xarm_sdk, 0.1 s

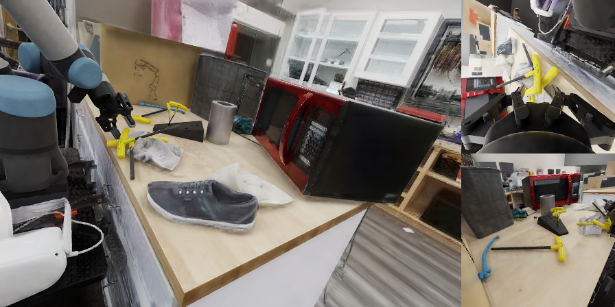R 224 37 48, 31 -72 -61, -37 50 -78, 60. Camera 35 -660 307, 63 68 -37, 77 -60 22
arm.set_servo_cartesian([224.2, 37.0, 48.0, -128.2, -6.4, -151.7])
arm.set_gripper_position(599)

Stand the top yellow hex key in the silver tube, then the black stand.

arm.set_servo_cartesian([223.9, 34.0, 45.7, -128.2, -6.6, -151.7])
arm.set_gripper_position(603)
